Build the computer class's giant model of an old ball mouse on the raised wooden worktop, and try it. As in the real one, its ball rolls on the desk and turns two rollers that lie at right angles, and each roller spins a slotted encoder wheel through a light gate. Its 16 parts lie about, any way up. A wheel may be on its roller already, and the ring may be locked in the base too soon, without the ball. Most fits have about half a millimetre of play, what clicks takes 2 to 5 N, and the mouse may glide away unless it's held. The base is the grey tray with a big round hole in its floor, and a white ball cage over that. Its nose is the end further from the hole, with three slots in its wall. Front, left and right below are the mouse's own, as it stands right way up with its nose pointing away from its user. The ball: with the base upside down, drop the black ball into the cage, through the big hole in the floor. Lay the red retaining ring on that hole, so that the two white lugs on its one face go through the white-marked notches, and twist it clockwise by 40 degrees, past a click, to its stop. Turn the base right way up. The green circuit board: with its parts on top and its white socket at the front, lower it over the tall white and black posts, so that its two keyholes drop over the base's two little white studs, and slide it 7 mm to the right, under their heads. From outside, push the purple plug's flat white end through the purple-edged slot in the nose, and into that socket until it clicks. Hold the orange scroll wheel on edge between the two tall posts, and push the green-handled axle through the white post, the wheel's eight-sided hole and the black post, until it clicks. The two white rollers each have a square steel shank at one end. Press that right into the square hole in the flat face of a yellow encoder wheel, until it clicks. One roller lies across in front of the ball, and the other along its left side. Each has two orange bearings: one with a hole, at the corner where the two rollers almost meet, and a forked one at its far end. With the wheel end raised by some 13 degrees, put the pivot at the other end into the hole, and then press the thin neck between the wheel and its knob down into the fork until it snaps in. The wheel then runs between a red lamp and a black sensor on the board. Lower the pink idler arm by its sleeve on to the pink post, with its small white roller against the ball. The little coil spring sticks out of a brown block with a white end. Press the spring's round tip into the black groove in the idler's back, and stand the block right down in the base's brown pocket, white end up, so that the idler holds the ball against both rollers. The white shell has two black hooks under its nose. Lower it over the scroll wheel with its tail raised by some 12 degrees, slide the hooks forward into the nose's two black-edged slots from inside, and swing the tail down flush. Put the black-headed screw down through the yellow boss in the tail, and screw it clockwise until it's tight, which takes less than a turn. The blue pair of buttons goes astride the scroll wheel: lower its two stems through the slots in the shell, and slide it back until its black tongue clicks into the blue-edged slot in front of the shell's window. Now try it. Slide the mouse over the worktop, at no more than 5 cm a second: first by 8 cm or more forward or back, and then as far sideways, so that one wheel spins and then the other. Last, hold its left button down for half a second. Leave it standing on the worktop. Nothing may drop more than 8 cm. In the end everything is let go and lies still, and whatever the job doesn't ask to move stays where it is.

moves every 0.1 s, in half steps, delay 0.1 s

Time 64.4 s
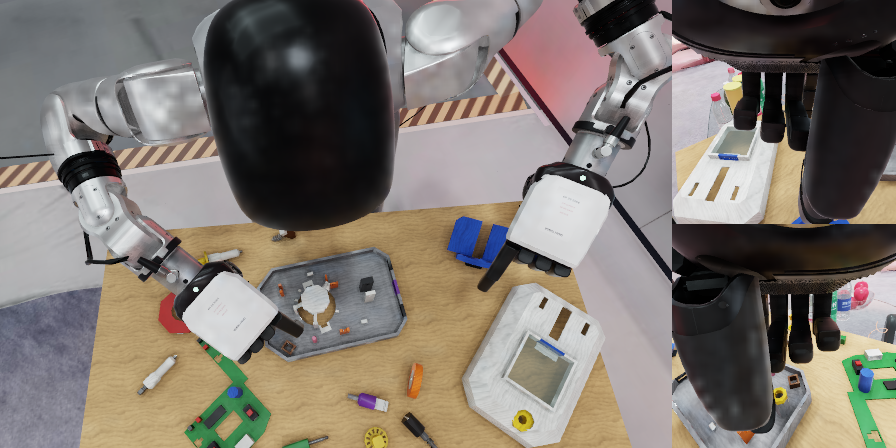C567 R474658283521594526580499439070e414608332 L559642303476593528558490581105e560572360

R547512511493490505500
R541510512495490505500
R535508511495492503500
R529504510496492501500
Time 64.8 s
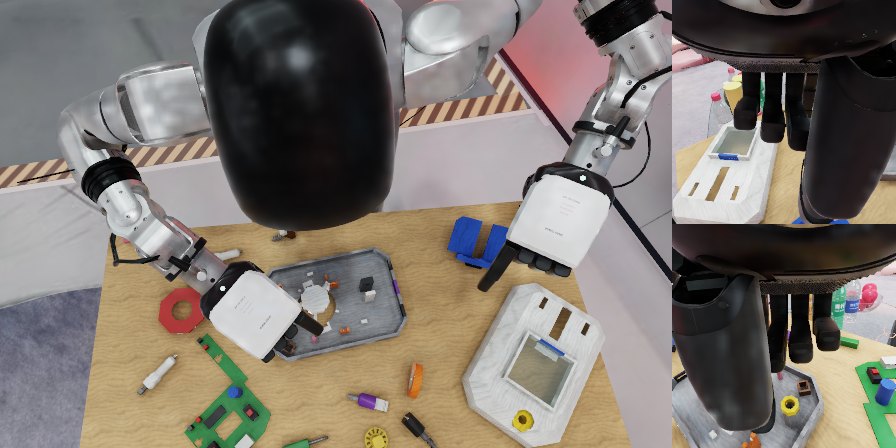C567 R480660283517596524581500442070e416613329 L559642303476593528558490581105e560572360

R527502510496492501500
R527500510496492501500e518524501
R529500508496494501500e522526501
R527500508494492501500
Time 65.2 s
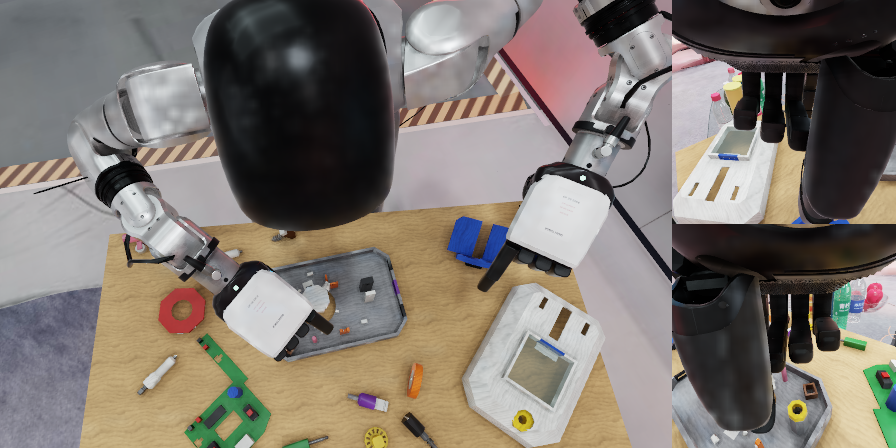C567 R483661284516596524582501443070e418616329 L559642303476593528558490581105e560572360

R521498509496492501500
R515496508496494499500
R513494506496494499500
R513494506496494499500
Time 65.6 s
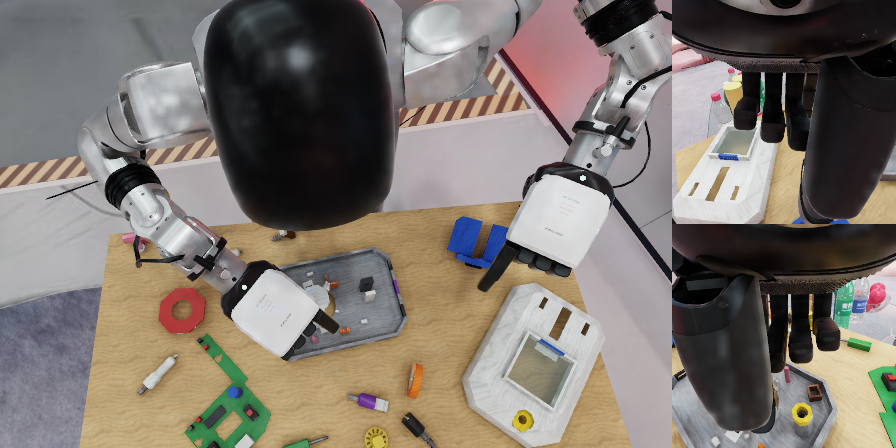C567 R485662284514596523583502444070e420618329 L559642303476593528558490581105e560572360

R513494506496494497500
R513494506496496497500
R512494504
R508496503
